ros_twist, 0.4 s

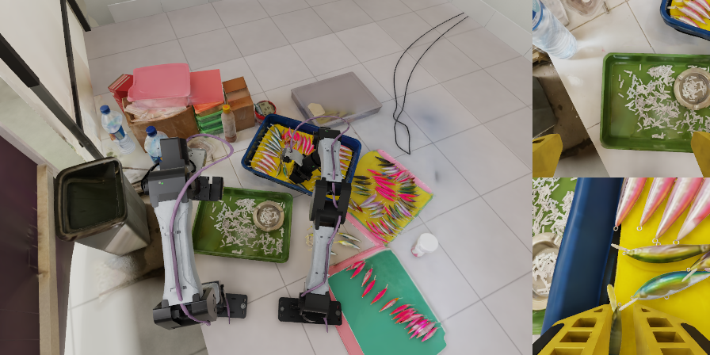R 449 -74 85, -11 61 -78, 95 -16 -26, 16. L 267 199 308, 45 2 -89, 1 -100 -1, 94. Camera -84 -6 994, 50 2 -87, 6 -100 1

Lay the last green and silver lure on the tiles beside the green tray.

right_twist: {linear: {x: 0.000, y: 0.000, z: -0.001}, angular: {x: 0.00, y: -0.01, z: -0.01}}
right_gripper: {position: 0.015}
left_twist: {linear: {x: 0.000, y: 0.000, z: 0.000}, angular: {x: 0.00, y: 0.00, z: 0.00}}
left_gripper: {position: 0.094}
